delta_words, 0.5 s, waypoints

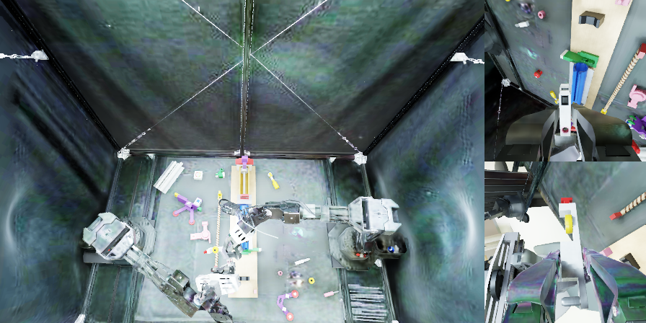R -28 965 153, -63 65 -42, 44 75 49, 22. L -17 994 96, 44 75 50, -86 50 1, 12. Camera 1216, 2 89 45, 100 -2 0

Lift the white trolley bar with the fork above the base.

R right 1 tipaway 0 close 22 L right 0 tipaway 0 open 19
